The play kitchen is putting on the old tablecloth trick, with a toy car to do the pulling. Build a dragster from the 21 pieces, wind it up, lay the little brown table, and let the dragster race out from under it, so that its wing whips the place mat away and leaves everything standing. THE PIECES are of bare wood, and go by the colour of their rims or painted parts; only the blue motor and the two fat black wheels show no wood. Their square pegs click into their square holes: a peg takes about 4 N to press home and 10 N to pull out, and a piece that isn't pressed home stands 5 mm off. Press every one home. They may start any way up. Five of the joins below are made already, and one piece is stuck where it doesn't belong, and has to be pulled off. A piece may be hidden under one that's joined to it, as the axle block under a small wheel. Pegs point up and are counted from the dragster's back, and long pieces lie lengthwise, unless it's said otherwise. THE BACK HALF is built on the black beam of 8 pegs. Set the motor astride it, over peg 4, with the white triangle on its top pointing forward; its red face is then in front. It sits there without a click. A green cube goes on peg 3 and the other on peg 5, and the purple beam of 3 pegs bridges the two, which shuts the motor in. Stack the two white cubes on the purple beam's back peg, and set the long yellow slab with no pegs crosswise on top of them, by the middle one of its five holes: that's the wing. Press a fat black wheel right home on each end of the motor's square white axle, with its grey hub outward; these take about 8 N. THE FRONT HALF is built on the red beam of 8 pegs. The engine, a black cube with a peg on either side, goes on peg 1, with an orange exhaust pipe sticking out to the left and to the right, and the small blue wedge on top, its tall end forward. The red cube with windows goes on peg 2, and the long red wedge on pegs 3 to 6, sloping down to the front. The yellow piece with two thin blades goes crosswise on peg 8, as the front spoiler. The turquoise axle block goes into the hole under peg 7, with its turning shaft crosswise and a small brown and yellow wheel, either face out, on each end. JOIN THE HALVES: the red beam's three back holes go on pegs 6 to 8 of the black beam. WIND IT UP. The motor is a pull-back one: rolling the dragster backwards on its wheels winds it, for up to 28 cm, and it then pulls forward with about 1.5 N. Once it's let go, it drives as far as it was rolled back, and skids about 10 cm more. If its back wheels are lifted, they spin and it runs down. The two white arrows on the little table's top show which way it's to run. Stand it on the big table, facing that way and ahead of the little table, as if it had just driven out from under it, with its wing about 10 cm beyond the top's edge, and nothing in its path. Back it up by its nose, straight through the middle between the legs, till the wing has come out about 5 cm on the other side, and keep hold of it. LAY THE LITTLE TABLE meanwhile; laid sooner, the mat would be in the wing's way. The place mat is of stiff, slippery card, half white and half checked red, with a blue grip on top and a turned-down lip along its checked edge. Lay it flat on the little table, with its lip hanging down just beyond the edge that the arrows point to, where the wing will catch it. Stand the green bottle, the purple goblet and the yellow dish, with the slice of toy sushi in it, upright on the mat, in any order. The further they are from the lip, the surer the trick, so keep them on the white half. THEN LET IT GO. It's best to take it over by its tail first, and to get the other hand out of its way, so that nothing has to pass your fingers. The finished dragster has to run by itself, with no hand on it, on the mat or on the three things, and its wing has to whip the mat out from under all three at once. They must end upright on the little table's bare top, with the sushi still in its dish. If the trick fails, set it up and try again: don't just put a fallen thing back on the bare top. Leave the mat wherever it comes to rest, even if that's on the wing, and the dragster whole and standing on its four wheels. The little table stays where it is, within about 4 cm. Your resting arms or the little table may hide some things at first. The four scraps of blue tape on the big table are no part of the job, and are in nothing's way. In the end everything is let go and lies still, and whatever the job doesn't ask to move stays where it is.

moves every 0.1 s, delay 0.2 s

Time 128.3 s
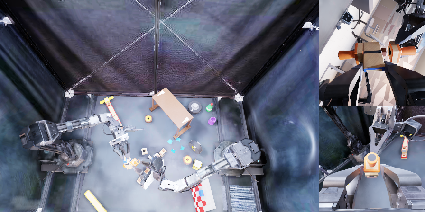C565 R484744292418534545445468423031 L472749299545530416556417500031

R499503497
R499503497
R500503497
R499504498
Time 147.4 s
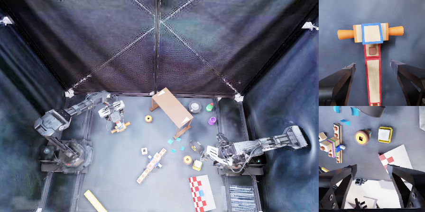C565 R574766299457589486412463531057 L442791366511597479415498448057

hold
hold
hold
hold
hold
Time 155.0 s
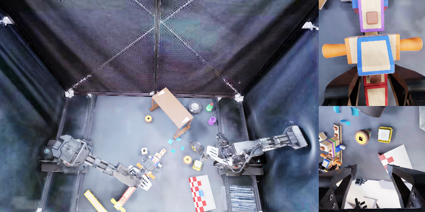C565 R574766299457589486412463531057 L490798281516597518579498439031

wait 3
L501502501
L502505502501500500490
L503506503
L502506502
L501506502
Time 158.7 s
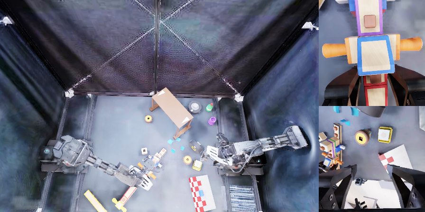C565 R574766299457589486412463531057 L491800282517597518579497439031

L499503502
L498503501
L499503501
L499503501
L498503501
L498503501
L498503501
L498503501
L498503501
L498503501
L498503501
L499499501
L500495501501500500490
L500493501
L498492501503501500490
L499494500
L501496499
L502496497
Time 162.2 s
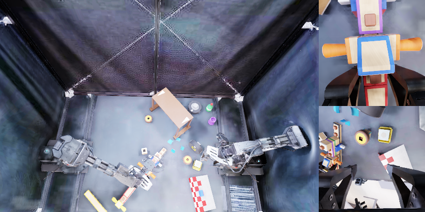C565 R574766299457589486412463531057 L491799283517596521579499438031

L500502500499499500490
L500503500498499500490
L500504501
L500505502
L499506503
L498508503
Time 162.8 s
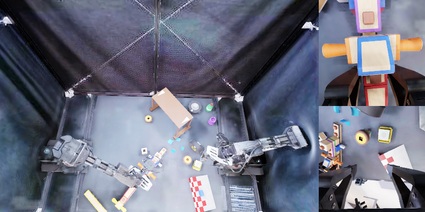C565 R574766299457589486412463531057 L491799282518596519579498439031

L498508504
L497507504
L497507504
L497507504
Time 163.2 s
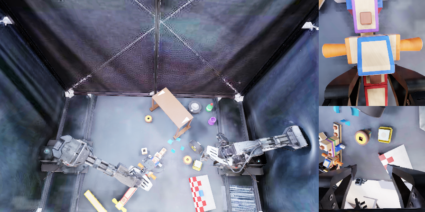C565 R574766299457589486412463531057 L492799281519596519579497439031

L497507505
L497507504
L497506503
L498505502
L499503502
L499503502
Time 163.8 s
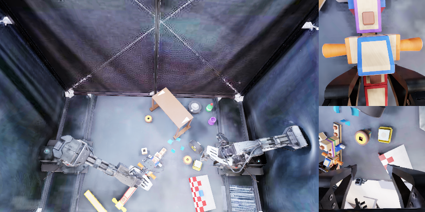C565 R574766299457589486412463531057 L491800282518597519579498439031

L498503502
L498503502
L500500500
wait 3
L500501501
L500501503
L500502504
L499502504
L500501505
L499501505
L499501505
L499501505
L499502504
L499503504
L499503503
L499504502
L499504502
L499503503
L499503503
L499503503
L499503503
L499503503
L499503503
L499503503
L499503503
L499499501
L500495499
L500493500501500499490
L500491502
L501494501
L502495499
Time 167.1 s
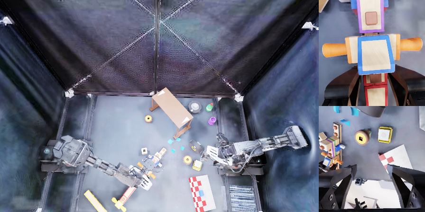C565 R574766299457589486412463531057 L491800283516596520579499439031

L502495499
L501495499
L501495499
L501494499
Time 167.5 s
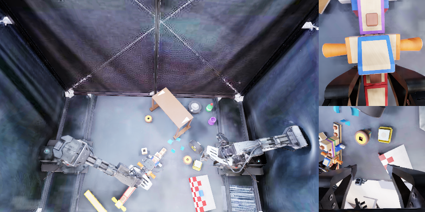C565 R574766299457589486412463531057 L491800283517596521579500439031

L501494499
L501495499
L501495499
L501496499
L501497499
L501498499
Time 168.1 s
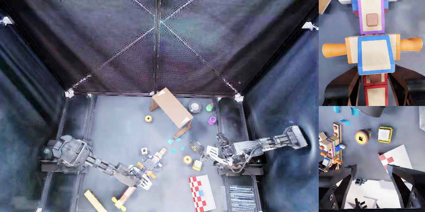C565 R574766299457589486412463531057 L491800283517596521579499439031

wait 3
L501501501
L502502501501500500490
L502503501
L502504501
L501506501
L501508501
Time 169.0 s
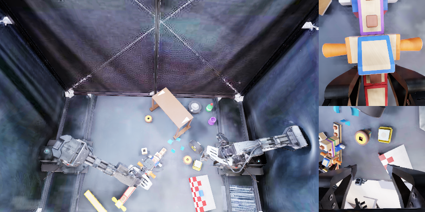C565 R574766299457589486412463531057 L491799283518596521579498439031

L501506500
L501507500
L500507501
L500507501
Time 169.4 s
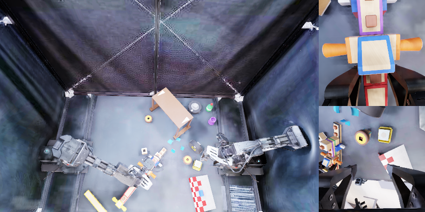C565 R574766299457589486412463531057 L491799283519596521579498439031

L500507501
L500507501
L500505500
L500502500
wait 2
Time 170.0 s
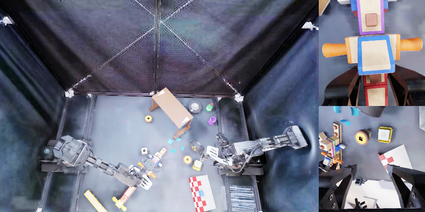C565 R574766299457589486412463531057 L491801283518596521579499439031

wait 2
L499504500
L498508501
L498507500
L496509501500500502490
L494512501500500503490
L492515502500500504490
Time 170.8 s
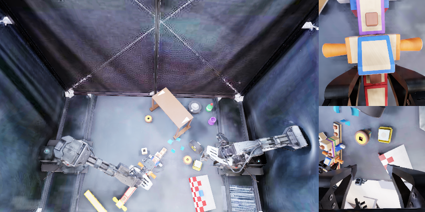C565 R574766299457589486412463531057 L491802283518596521579498439031

L491516502501499504490
L490518503501499505490
L488520503501499506490
L486521503501499506490
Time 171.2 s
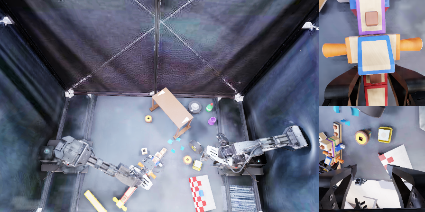C565 R574766299457589486412463531057 L491803283518596521579499439031

L485524503501499507490
L483526503501499507490
L500500500500500500490
hold
L498503500
L497504500
L497504500500500501528
L498503500500500501528
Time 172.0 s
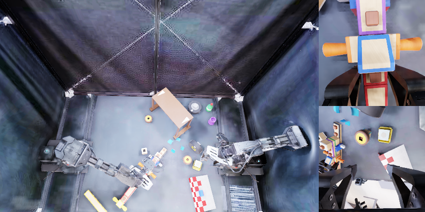C565 R574766299457589486412463531057 L491803283518596521579499439031

R499499500 L497503500500500501520
R497498500 L498502501
R487491499501498497500 L498501500
R476483498502496495500 L498501501
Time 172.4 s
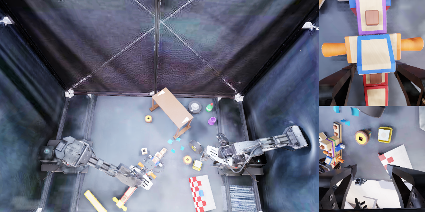C565 R574766299457589486412463531057 L491804283517596521579499439057

R462478498502494494500 L498499500
R453476499502493493500 L498496499
R446479501502493493500 L497485496
R444482503502493493500 L496476494
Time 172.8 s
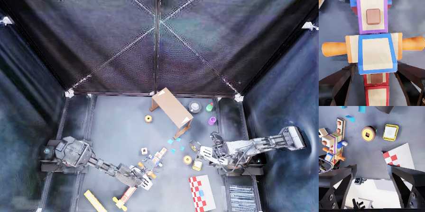C565 R562759298465593486408469523057 L491804283517596521580499439057

R442487505501493493500 L496464492
R441492507500493494500 L497457489
R440499510499493494500 L490451495496498496500
R440503512499492494500 L483448502493496494500
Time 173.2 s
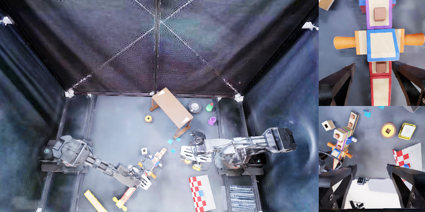C565 R545756299475596485404477514057 L488798283514596522580502441057

R441509516498492495500 L472448512491494493500
R443512518498492495500 L463452519490492493500
R445518522497492496500 L458458523489491493500
R447521523496492496500 L455464524489490493500
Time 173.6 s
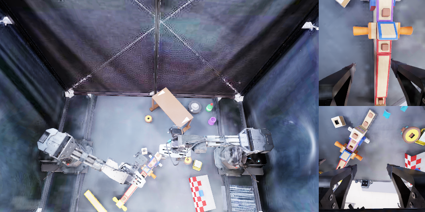C565 R523760303487597482401487503057 L481782284519597515583492445057

R451527526496492497500 L453471521489491493500
R454530527495492497500 L452477519489491493500
R458535529495492498500 L452484516489491493500
R462537530495492498500 L453489515489491493500
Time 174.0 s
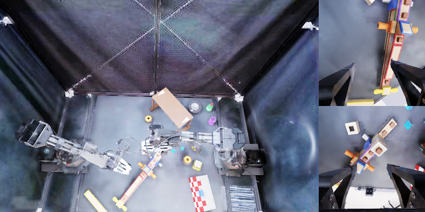C565 R505772311497597477400495492057 L465769293527596505587478456057

R470534527495493499500 L454496512489492493500
R477531523495495500500 L456500510490492493500
R486515513497497502500 L464504507491494495500
R492502507499499503500 L471507504493495496500
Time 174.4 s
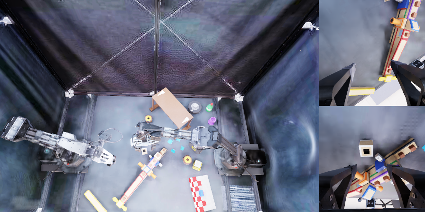C565 R493791320506595471402501482057 L448764299536593495588464469057

R494489503500500504500 L484507502496497498500
R494485501500500504500 L493506500
R495483501500500504500 L499504500
R496483501500500504500 L501503500
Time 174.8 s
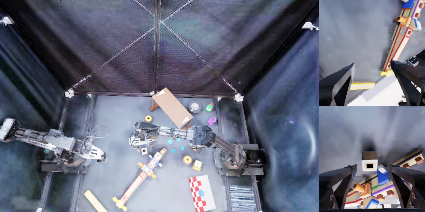C565 R491797323508595469402502480057 L438764301543590490587456477057

R496483501500500504500 L501502499
R497483501500500503500 L501502499
R497484501500500503500 L502502500
R498486501500500503500 L501502500
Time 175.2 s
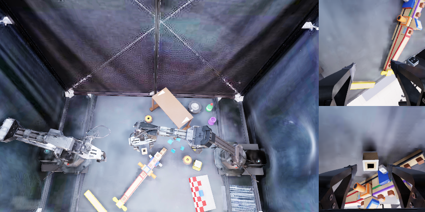C565 R490797323507595469402501480057 L438765301543590490587456478057

R498489502
R499493501
R499497500
hold
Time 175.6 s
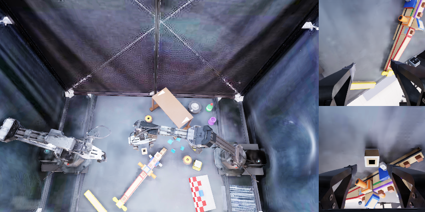C565 R490794323505595469402499480057 L438765301542590490587457478057

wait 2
R500502498
R500505497
R500512495
R502519493
R503524492
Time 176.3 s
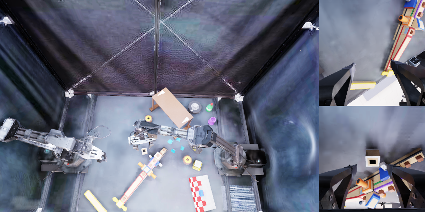C565 R489794323504595469402498481057 L438766301542590490588457478057

R503527490
R503524490
R504522491501499498500
R505518493
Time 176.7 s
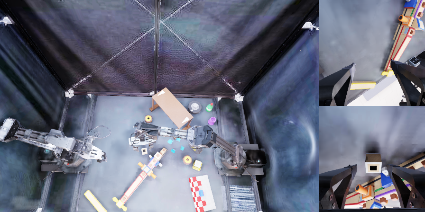C565 R489799322503595469402497481057 L438766301542590490588457478057

R504514494
R504511495
R504511496
R504511496
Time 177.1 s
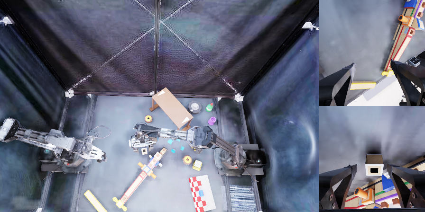C565 R489802321502595470402496481057 L438766301542590490588457478057

R504511496
R504509496500500498461
R503509498499500498461
R502506499499500499474
R501503500500500499488
R501503500500500499488
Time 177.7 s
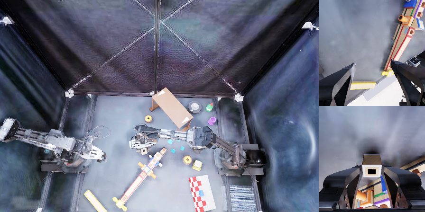C565 R490803320504595470402497480031 L438765301542590490588457477057

R501504500500500499488
R501503500
R501503500
R501503499
R500503500
R501503500
R501503500
R501503500
R501503500
R501503500
R501499500
R501494500
R497483497500500503490
R493472494501500506490
R484459483503499517490
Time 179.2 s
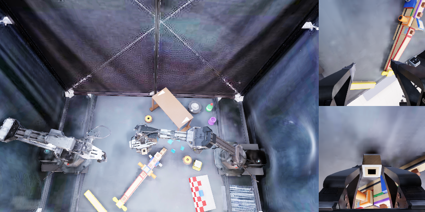C565 R490803320505595470402498480031 L438765301542590490587457477057

R475447473504498528490
R473441464505497536490 L506500497500505498500
R476440460506497539490 L511499494501509496500
R485440463506498540490 L528496486504520487500
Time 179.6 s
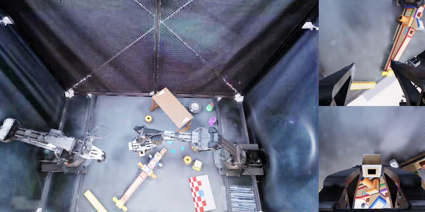C565 R486794314487595473404481479031 L438765300542590490587457476057

R492441467505498539490 L542494478506530480500
R501443473505499538490 L554489473511536473500
R508445478505501537490 L558487472515538468500
R515449483505501535490 L558483475519535465500
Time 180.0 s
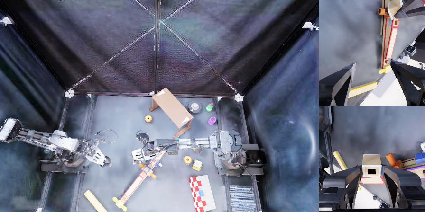C565 R482778300447582477423443473031 L448764295552583482568447450057

R521454486505501533490 L557481481522531463500
R531457492506503534490 L552481488526525464500
R539458496506504535490 L548481495528520464500
R542462500505504532490 L544479503535515464500
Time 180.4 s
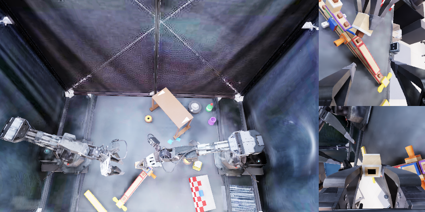C565 R489765294419556481451418470031 L467758286573563474514448416057

R541468503506503528490 L541478508537512464500
R526481503504502517490 L527484508527505474500
R515489503503501510490 L521486512526499478500
R510495502502501506490 L522486518528496478500
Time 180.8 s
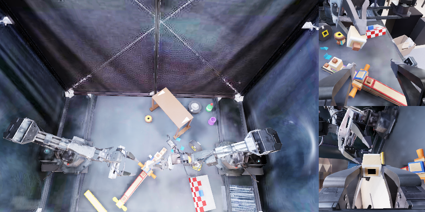C565 R502754293404525487480408467031 L482753286590538478480491403057

R506495502502501505490 L519489515522496483500
R503497500502500503490 L514493512515496489500
R501498500 L507496506507497494500
L503495503502498497500
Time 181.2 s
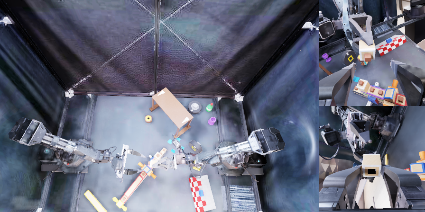C565 R506753293402518489486407467031 L490750290597522488483527405057

L500494500
L499493499
L498493499
L498493499
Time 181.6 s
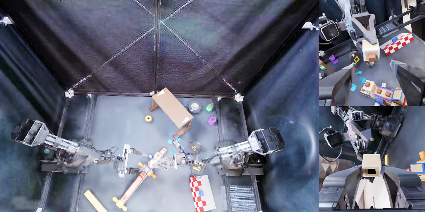C565 R506753294402518489487407466031 L492751291598520492485532406057

L498493499
L498493499
L499494499
L499496500
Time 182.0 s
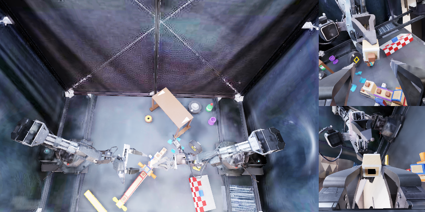C565 R506752294402517489488407465031 L492751291598520491485532406057

hold
hold
hold
hold
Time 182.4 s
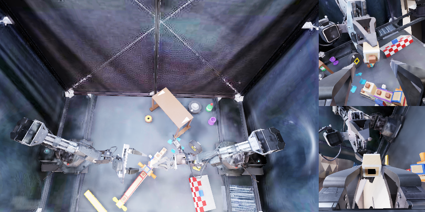C565 R506752294402517489488407465031 L491749291598519491486531406057

L504501500
L508502500
L517504499
L524506500
L525507501500500500500
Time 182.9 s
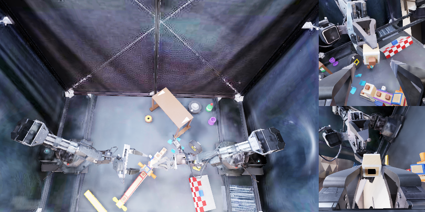C565 R506752294402517489488407465031 L493749290598518491485531406058

L524507502
L516505502
L510503503
L505502503
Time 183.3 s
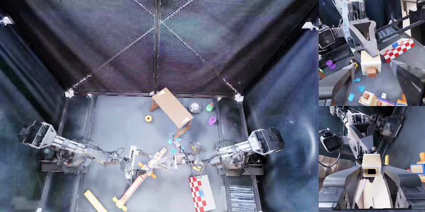C565 R506752294402517489488407465031 L500751289598518490485530406058

L503502503
L502501503
L501502503
L501502503500500500460
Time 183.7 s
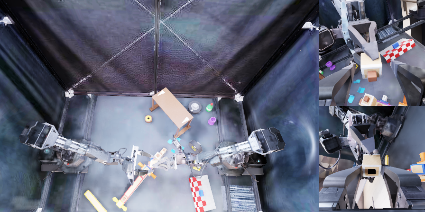C565 R506752294402517489488407465031 L502751289598518490485531406058

L501502503500500500460
L501501503501500500474
L500502501501500501488
L500502501500500501488
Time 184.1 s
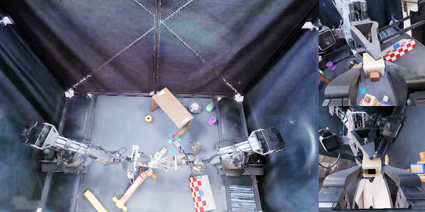C565 R506752293402517488488407465031 L502751290598517490485531406031

L500501500500500500488
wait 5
R500499500500500500528
R500499500500500500528
R500499500500500500520
hold
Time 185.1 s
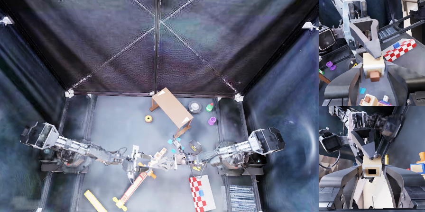C565 R506753293402518488488407465046 L502751290598518490485531406031

hold
hold
R503499500
R505498501
R516499501
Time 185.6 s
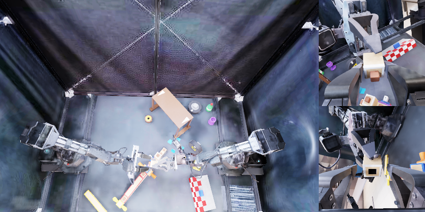C565 R506752293402517488488407465057 L502751290598517490485531406031

R525500502
R532503498501497495500
R536507492501494490500 L500501500
R547519488505487478500 L508503499496500505490
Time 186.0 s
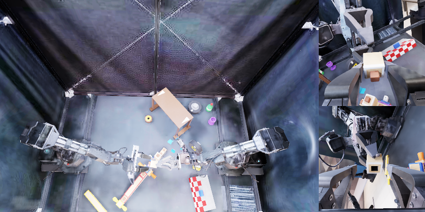C565 R513750294402518488488407465057 L502751290598518490485531406031

R557530484508482468500 L516506496491500511490
R557532492510484468500 L525507494487500516490
R552529502510489472500 L530508493484499519490
R557528513511493472500 L536514494478496530490
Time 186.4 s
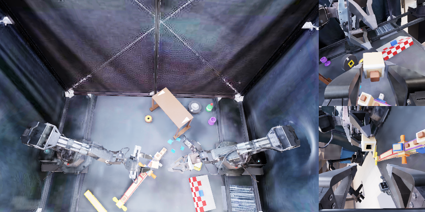C565 R530755290415546474469417453057 L506754289595528488482520404031

R566528520513495470500 L540518495472492539490
R571526528514498469500 L532519501474489541490
R573523532514500469500 L522517505479488539490
R562517530512502474500 L511515509482485538490
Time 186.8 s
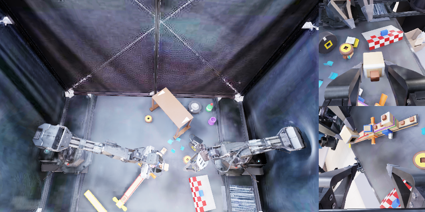C565 R549761295434571476452436440057 L518759288580557483488486402031

R552511526510503479500 L504514513484483538490
R530506517506503487500 L495514518487480539490
R515503509503503493500 L489512522488478540490
R504502504501502497500 L480509527492475541490
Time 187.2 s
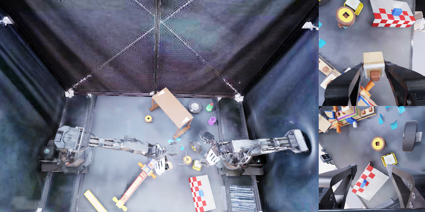C565 R571765305458590489437462433057 L523769293543588479528465410031

R500501502 L473507530495473543490
R498502501 L471504529498475538490
R498502501500502497500 L471503525500479533490
R498502501500502497500 L481501516501487520490
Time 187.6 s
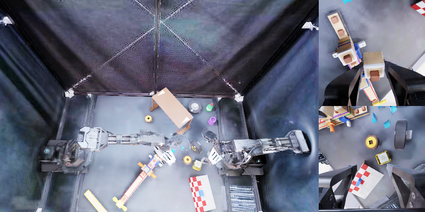C565 R572765305458590490436463433057 L517775302505598479566481428031

R498502500 L490500507501495509490
R499502500 L497496502
L499494498
L499494498
